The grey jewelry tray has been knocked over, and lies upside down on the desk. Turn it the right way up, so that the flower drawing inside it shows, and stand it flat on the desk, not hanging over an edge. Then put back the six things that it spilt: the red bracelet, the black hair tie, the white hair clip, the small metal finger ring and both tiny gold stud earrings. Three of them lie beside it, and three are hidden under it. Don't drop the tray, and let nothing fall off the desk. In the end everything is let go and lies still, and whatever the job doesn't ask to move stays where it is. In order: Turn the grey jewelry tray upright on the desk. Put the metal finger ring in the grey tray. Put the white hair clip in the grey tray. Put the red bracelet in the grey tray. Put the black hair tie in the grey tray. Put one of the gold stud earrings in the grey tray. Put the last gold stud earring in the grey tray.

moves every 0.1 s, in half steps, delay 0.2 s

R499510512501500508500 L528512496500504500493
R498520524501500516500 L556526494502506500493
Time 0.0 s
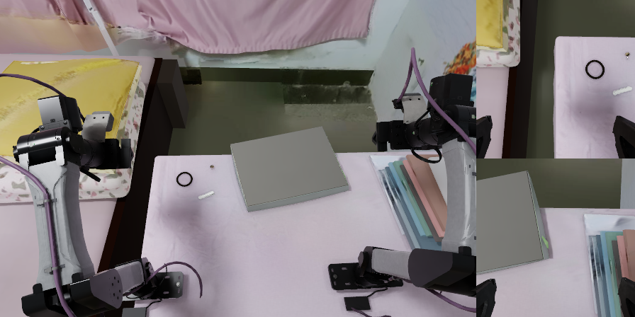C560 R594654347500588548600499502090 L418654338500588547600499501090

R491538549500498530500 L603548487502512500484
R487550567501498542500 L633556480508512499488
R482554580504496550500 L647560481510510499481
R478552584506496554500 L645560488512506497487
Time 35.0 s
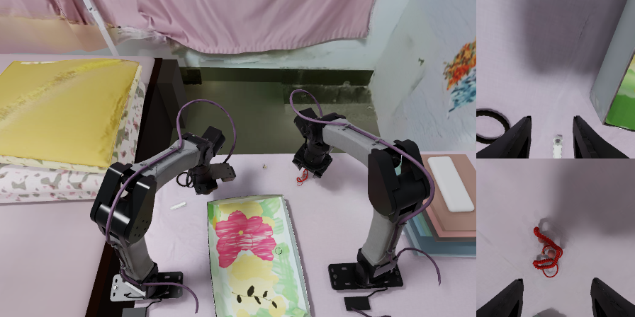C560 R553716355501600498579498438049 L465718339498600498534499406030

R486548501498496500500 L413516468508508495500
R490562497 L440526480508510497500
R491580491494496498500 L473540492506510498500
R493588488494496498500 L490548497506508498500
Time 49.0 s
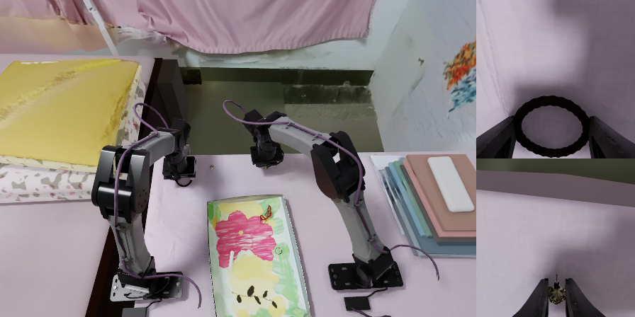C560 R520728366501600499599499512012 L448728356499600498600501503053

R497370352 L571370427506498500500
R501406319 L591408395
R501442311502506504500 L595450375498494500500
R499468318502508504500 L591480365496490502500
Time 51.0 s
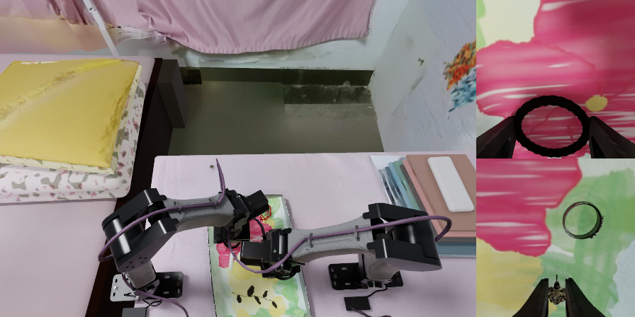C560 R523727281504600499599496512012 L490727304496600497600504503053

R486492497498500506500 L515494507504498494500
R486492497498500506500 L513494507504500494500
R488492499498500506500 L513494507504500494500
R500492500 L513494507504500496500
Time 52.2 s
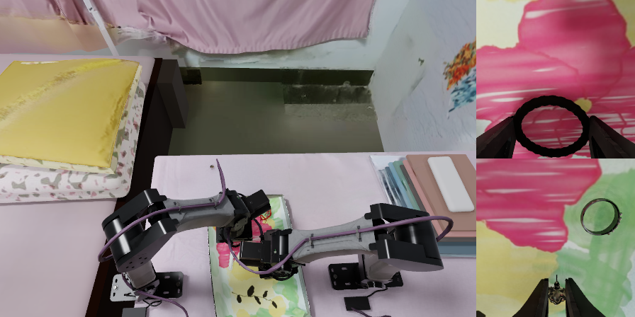C560 R521726280501600499599499511012 L492726305499600499600501504053

hold
hold
hold
R500500500500500500517 L500498502500500500515
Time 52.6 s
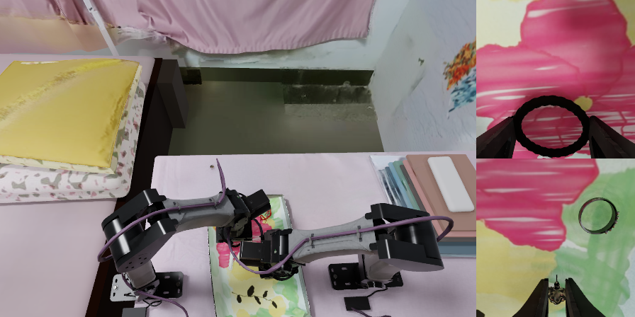C560 R521726280501600499599499511012 L492726305499600499600501504053

R500498500500500500517 L500496500500500500515
R500478500500500500511 L500476500500502498510
R500460500 L500454500
R509424507 L493418521
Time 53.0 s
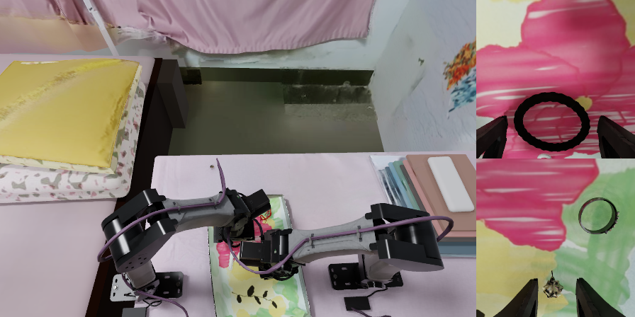C560 R521726280501600499599499511028 L492725305499600499600502504067

R521398515 L485396539
R563406546500502496510 L460424591498504504495
R602426575499504492510 L437464629495508508495
R635456593499504486512 L423502652493514511492
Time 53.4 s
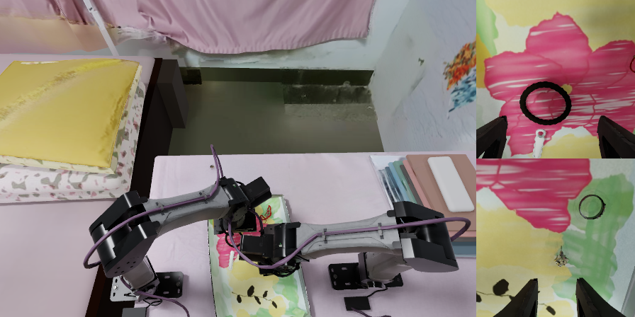C560 R520711283495600500599505509032 L493710313504600503600496505065

R647476594497498484507 L425524658491520513492
R647486590495492484510 L435528659491524509492
R641488588495488486507 L443526662492526507492
R622492575495484490500 L450532646494524504492
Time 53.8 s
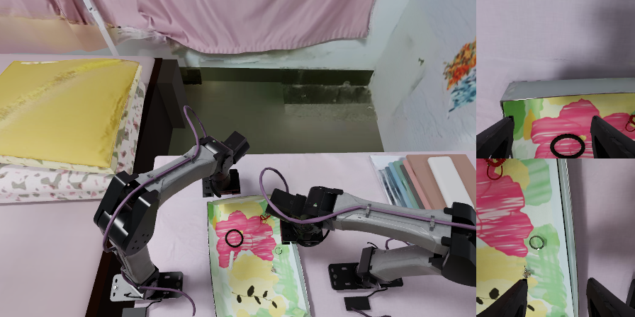C560 R539702302496600501600504497046 L481708341501600502600499506054

R605498563495480492500 L453542624492522505492
R573502545496478494500 L464548579490520505492
R551502536496480496500 L474550554490516503492
R524502520498482498500 L485540521490512503492
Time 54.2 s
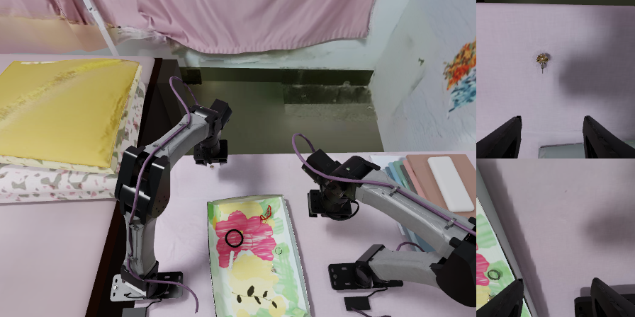C560 R558700315499600500600501494049 L474711365500600503600500500042

R509504511498484498500 L494530506492510501495
R502506504498488498500 L498524500494506500500
R500506504498492498500 L500524500494504500500
R500506502498494498500 L500524500
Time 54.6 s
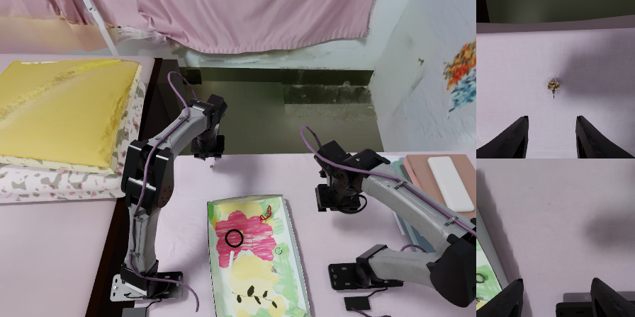C560 R560700317499600500600501500049 L472713368499600501600501496035

R500506502 L500524500
R500504502 L500522500
L500516500
L500506502
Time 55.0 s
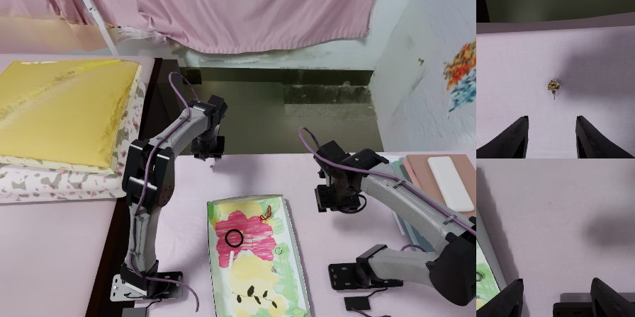C560 R560700317500600499600500503049 L472715368499600499600501495035

hold
hold
hold
hold
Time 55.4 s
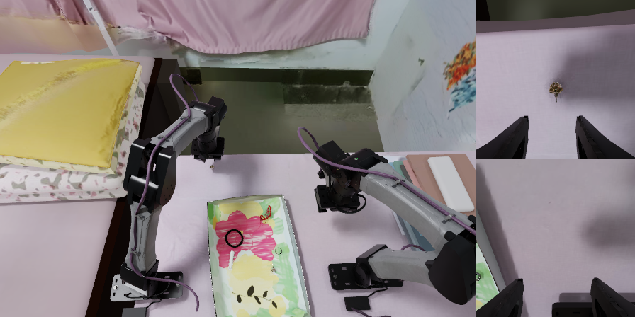C560 R560700317500600498600500503049 L472716368499600498600501495035

L504530502502490498500
L506562502502480498500
L504580498500482500500
L502584496498486500500
L504562500500490500500
L504542502502494500500
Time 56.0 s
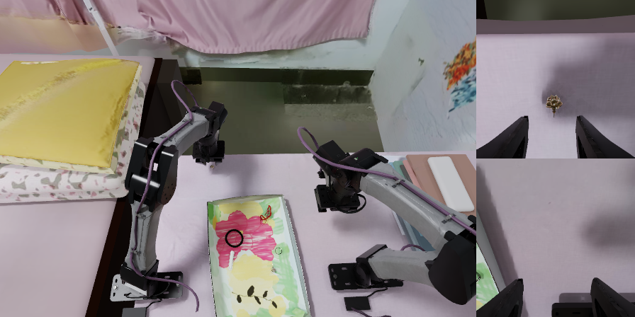C560 R561700317500600498600500503049 L472725368499600498600501500035

L504524502502494500495
L502516496500496500495
L499514490498496500492
L499512488498496502492
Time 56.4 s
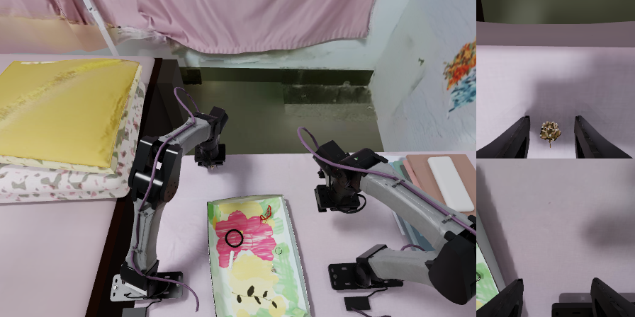C560 R561700317500600498600500503049 L473728369500600500600500501030

L497512486496496502492
L497512486496496502492
L497512486496498502492
L497512486496498502492
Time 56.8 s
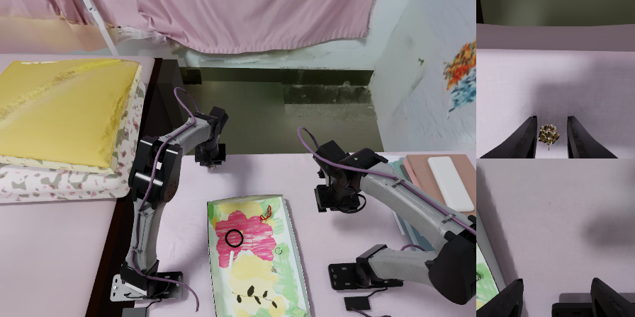C560 R560700317500600499600500503049 L473729370500600500600500502019

L497512486496498502493
L497512486496500502494
L497512486496500502495
L497512488496500502495
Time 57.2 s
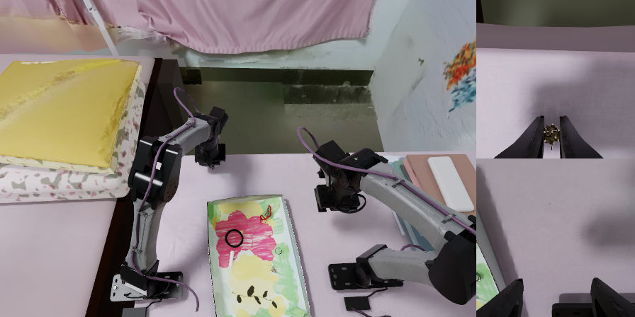C560 R560700317500600499600500503049 L473729370500600501600500503011

L497512488494500502495
L495512488494500502506
L495512488
L497512488
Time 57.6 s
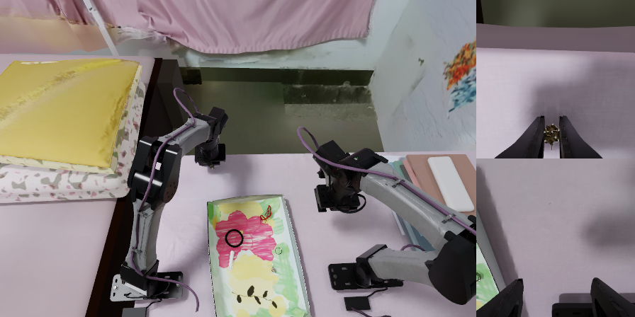C560 R560700317500600499600500503049 L473729370500600501600500503011

L497512488
L497512488
L495512488
L495512488
L495512488
L495512488
L495512488
L495512488
L497512488
L497512488
L499490480
L502470472
L509430451
L515392433
L531372402
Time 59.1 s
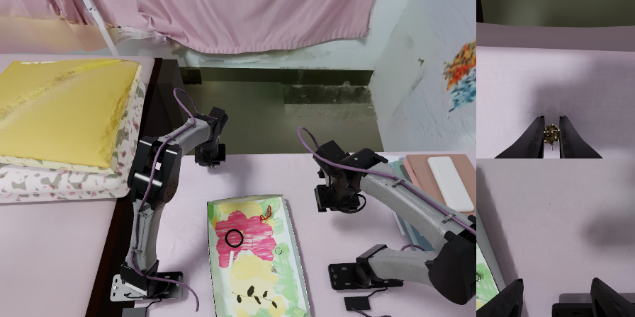C560 R560700317500600499600500503049 L473728367499600499600501504011

L544366383506498498500
L552402354506498496500
L555440344504496498500
L553482348504494498500
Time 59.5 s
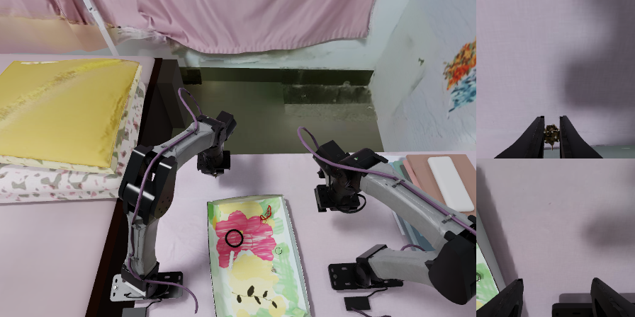C560 R560700317500600499600500503049 L479714349498600497600502501011

L556504360508490495500
L548534410511488491500
L539552457513488487500
L532550504515488485500
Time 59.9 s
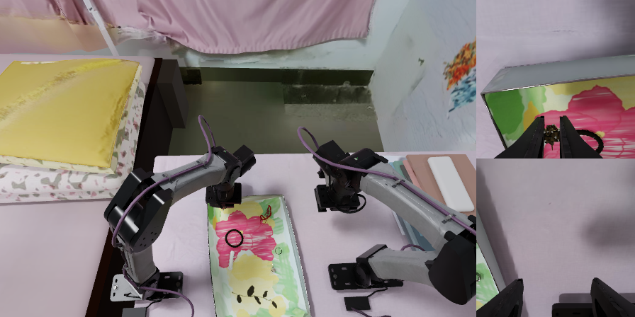C560 R560700317500600499600500503049 L485718320493599493600507497011

L528540522515490487500
L530518526513494487500
L524504524509496489500
L520492521509498491500
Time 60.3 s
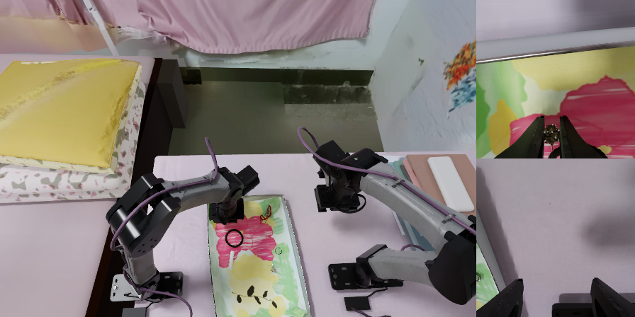C560 R560700317500600499600500503049 L486727318495600495600505503011

L519492517508500493500
L519492517508500493500
L517492517508500493500
L517492517508500493500
L517492517508500493500
L517492517508500493500
L517492517508500493500
L511494513506500496500
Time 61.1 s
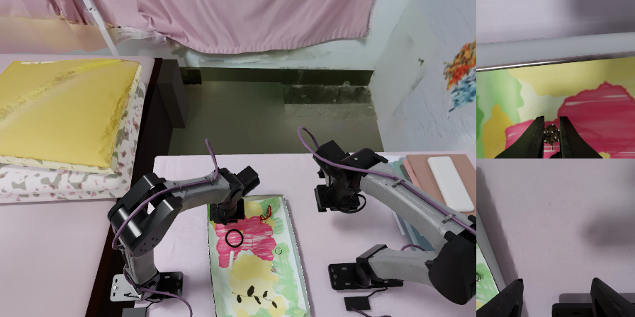C560 R560700317500600499600500503049 L487727319497600496600503503011

L494496496
L485498489496500506500
L485498489496500506500
L485498489494500506500
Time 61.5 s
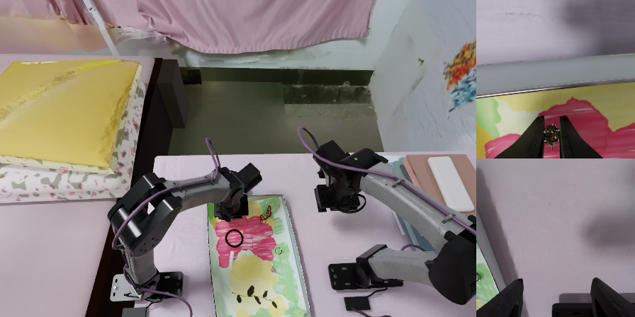C560 R560700317500600499600500503049 L490726322502600501600498503011

L487498489496500504500
L491498493
L496498496
hold
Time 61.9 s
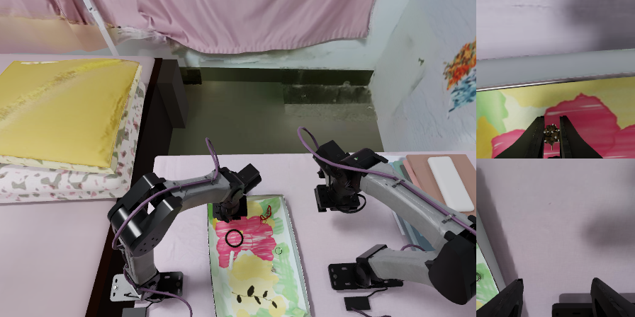C560 R560700317500600499600500503049 L489726321500600499600500504011

hold
hold
hold
L500496500500500500517
L500494500500500500517
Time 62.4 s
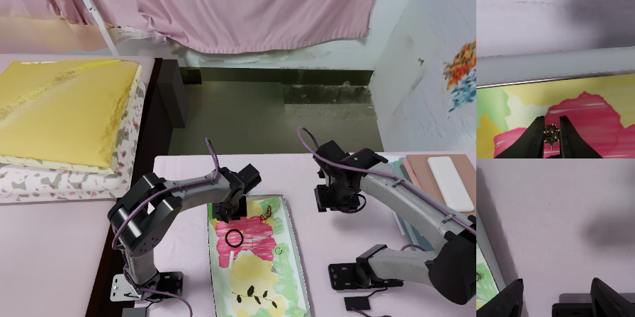C560 R560700317500600499600500503049 L489726321499600499600501504011

L498476500500500500511
L500456500
L488416503502500500509
L478386504502500498509
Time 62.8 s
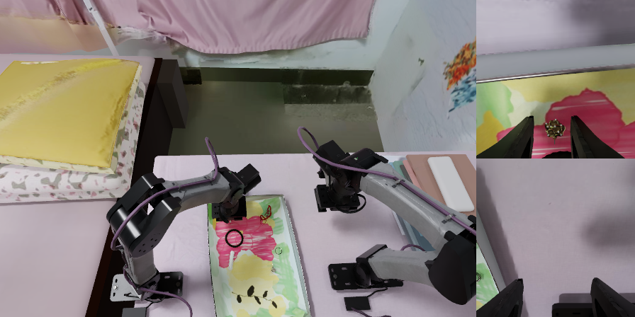C560 R560700317500600499600500503049 L488724320499600498600502504027

L424392499500500500522
L371412495498502502517
L331442488492504507525
L320462479491508509517
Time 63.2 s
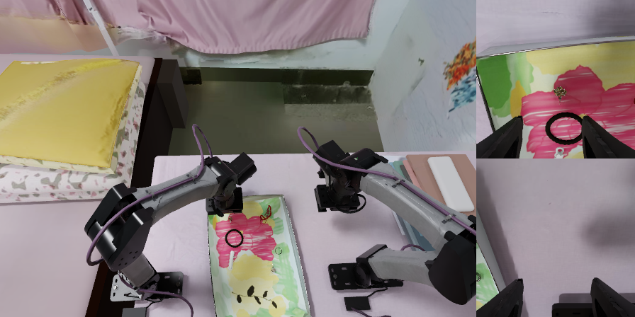C560 R560700317500600499600500503049 L481707322503600503600496507052

L342478479491512509512
L362486480492516507500
L401496485492518505500
L427502487494518502500
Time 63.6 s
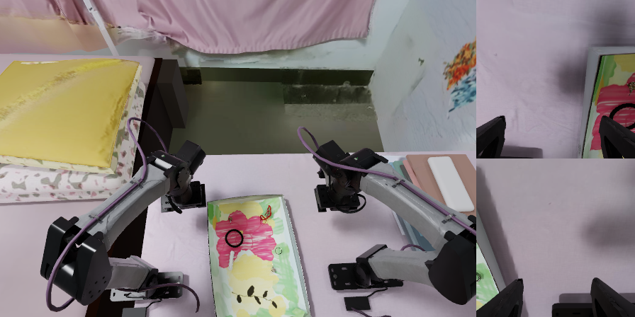C560 R560700317500600499600500503049 L453700321501600502599499511071

L463506493494518500500
L484506495496516500500
L498504498496512500500
L500504500498508498500
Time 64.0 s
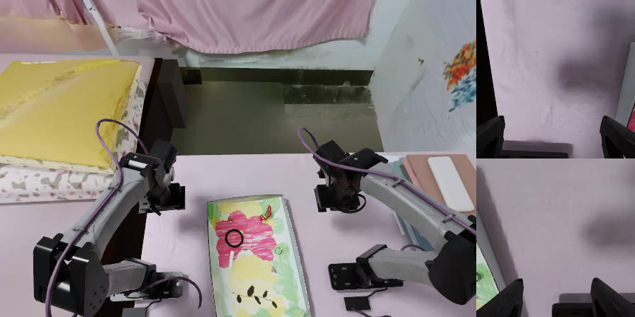C560 R560700317500600499600500503049 L444700319499600500600501507071

L500504500498506498500
L500504500
L502504500
L502504500
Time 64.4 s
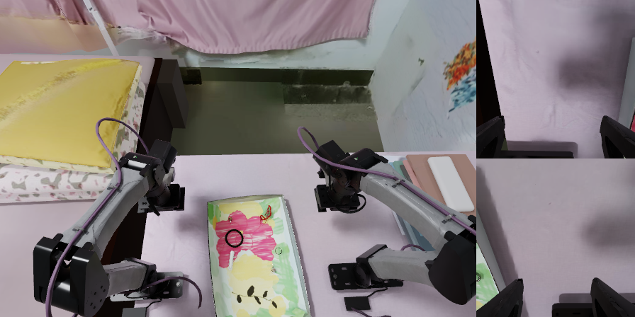C560 R560700317500600499600500503049 L444700319499600500600501504071

L502504500
L502504500
L502504502
hold
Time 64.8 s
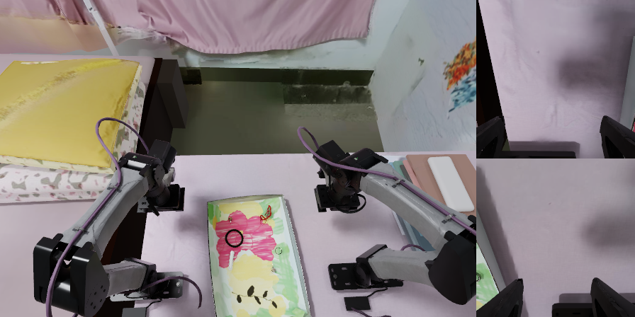C560 R560700317500600499600500503049 L444700319499600500600501503071

hold
hold
hold
hold
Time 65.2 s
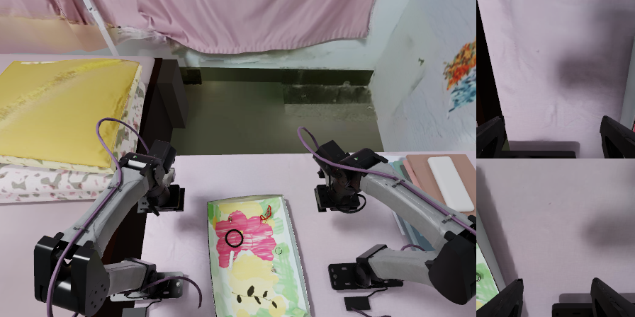C560 R560700317500600499600500503049 L444700319500600499600501503071

hold
hold
hold
hold
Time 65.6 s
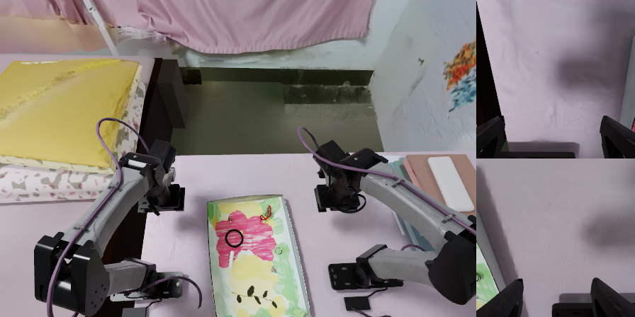C560 R560700317500600499600500503049 L444700319500600499600500503071

hold
hold
hold
hold
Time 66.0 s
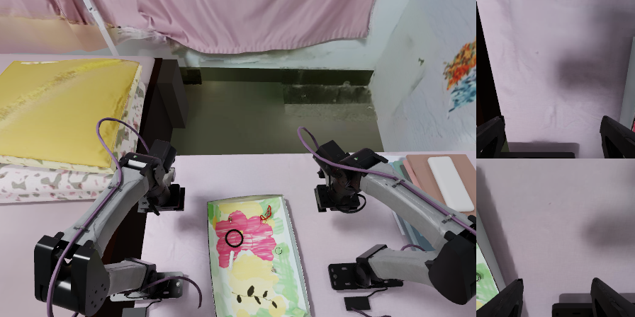C560 R560700317500600499600500503049 L444700319500600499600500503071

hold
hold
hold
hold
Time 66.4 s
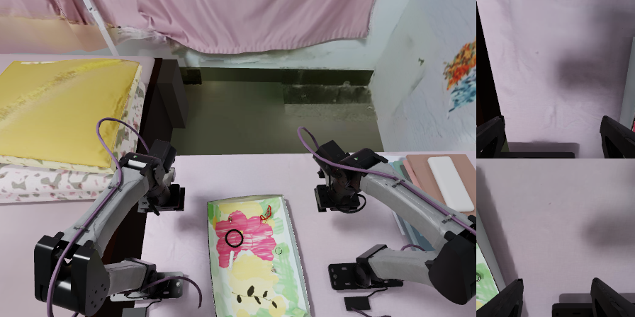C560 R560700317500600499600500503049 L444700319500600499600500503071

hold
hold
hold
hold
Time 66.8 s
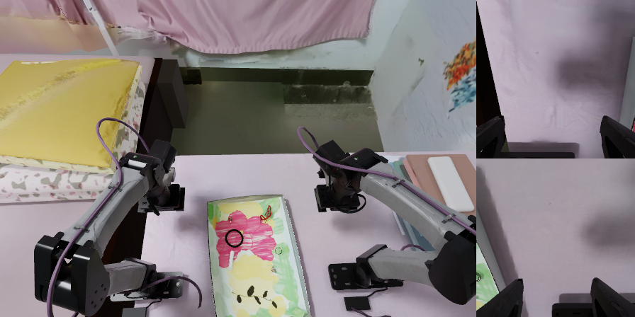C560 R560700318500600499600500503049 L444700319500600499600500503071

done
